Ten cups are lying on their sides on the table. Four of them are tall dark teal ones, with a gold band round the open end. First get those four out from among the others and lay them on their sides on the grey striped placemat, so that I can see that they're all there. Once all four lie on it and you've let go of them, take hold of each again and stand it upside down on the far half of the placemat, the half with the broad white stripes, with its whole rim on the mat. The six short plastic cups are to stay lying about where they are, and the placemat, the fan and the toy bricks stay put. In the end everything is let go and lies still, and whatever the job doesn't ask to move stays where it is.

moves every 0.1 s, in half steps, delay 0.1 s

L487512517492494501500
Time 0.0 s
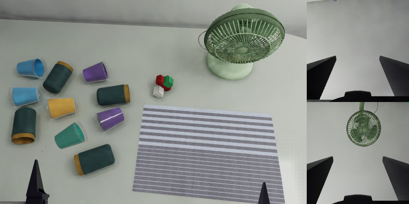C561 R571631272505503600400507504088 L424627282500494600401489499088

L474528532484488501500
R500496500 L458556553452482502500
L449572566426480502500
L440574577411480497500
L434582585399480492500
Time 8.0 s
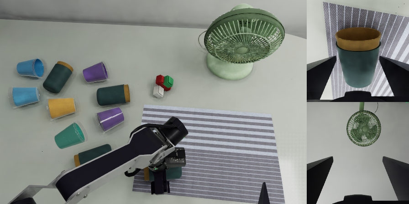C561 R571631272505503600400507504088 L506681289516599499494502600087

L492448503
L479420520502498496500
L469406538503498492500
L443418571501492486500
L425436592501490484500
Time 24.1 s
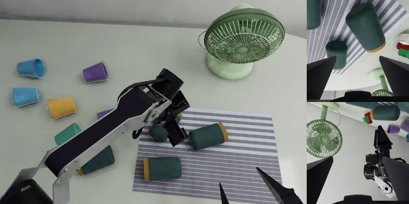C561 R545639278468528591412527461088 L512661322537589525453495588087

R367534538466442452500 L352476563500466498500
R365534538468442452500 L353478565502464498500
R363532539470440454500 L352480563502464500500
R363528541473440458500 L354480563500466500500
R361528543473442460500 L354482563500466500500
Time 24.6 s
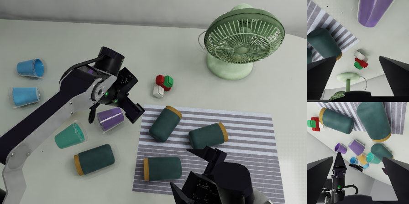C561 R513649285450568554461538416088 L479657337529589534431495572087

R363526545473444464500 L352482563500464500500
R361526545473442468500 L353482565500466500500
R365526542476446472500 L364486561500468500500
R363530541476446472500 L374492556500472500500
R369532538480454479500 L403496542500478500500
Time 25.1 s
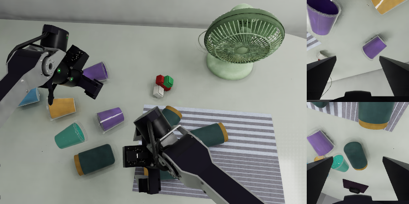C561 R485656292457589516510522403088 L446652351519589541414495551087

R371534538483460485500 L426498532500484500500
R390536530489470491500 L461500517498492500500
R409536523494478494500 L483502507
R441526515498486498500 L496504502
R470510506
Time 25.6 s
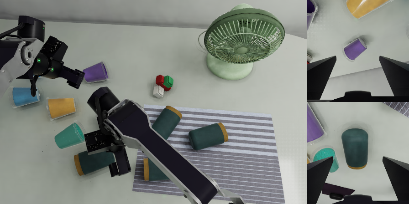C561 R465663298464593499532511406088 L434651356515589542410495543087

R492496503
R496490502
R500496502
hold
hold
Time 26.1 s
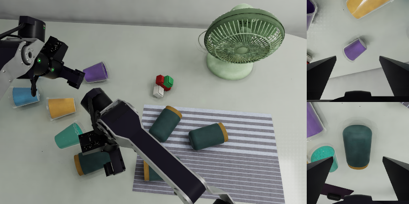C561 R463664298464593498534511407088 L434651356515589542410495543087

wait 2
R492518499500504500500
R486538499500506500500
R478560500
R473578494498500498500
R475578492498498498500
R482566495498498498500
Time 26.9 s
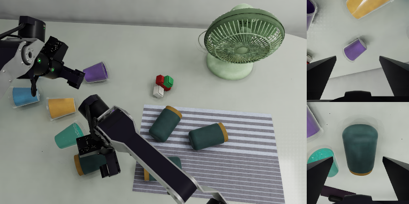C561 R458673299462593499532512406088 L434651356515590542410495543087

R486540497
R490524499
R492510501
R494502500
R496500502
